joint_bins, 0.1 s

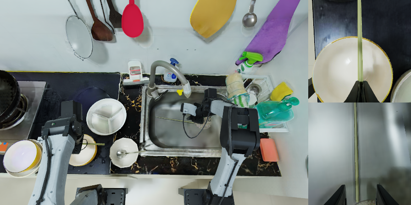R joints -5 129 73 -26 -25 -85, 405 -190 106, 15 42 -90, 98 -16 9, 31. L joints 11 74 58 -69 -22 -77, 203 332 314, 1 39 -92, 100 -3 0, 4. Camera 63 14 1003, 43 -1 -90, 1 -100 1

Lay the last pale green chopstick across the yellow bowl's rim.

128 128 128 128 128 128 84 127 128 128 128 128 128 0
